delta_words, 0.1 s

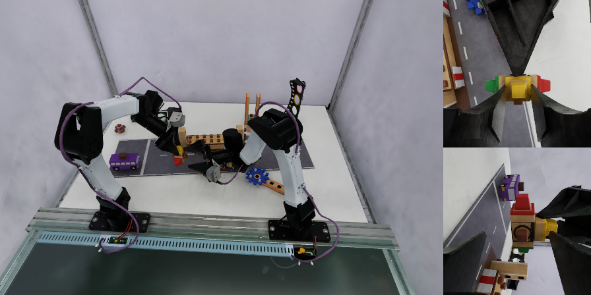R -133 724 701, -97 11 -21, -13 -99 9, 86. L -171 684 714, 76 63 -13, -15 -3 -99, 31. Camera 819, -1 69 73, 100 1 0

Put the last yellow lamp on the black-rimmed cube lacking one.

R left 1 up 19 away 11 tipaway 3 tipleft 4 open 1 L up 2 away 1 tipaway 1 close 31
